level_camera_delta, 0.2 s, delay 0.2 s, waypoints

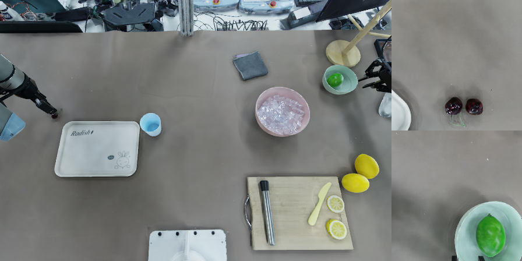R 646 710 449, -17 95 25, -55 -30 78, 26. L -570 757 376, 0 100 0, -70 0 71, 76. Camera 823, 0 94 34, 100 0 0

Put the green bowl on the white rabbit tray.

R499523499500500500499 L500500500499501500500
